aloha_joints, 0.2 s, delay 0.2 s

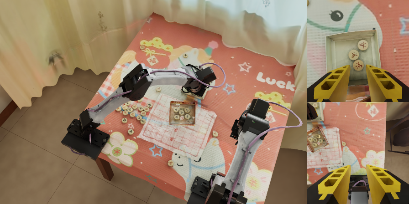R joints 0 58 67 -80 0 0, 190 -312 226, 33 0 -94, -1 -100 0, 34. L joints -44 145 122 -45 -19 -37, 449 -47 30, 49 -1 -87, -6 -100 -2, 34. Camera -367 -210 1223, 46 23 -85, 44 -90 0
[-0.765, 2.525, 2.122, -0.779, -0.333, -0.639, 0.36, 0.002, 1.009, 1.163, -1.391, 0.005, 0.003, 0.36]

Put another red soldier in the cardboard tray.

[-0.775, 2.373, 2.072, -0.872, -0.298, -0.576, 0.46, 0.002, 1.009, 1.163, -1.391, 0.005, 0.003, 0.36]
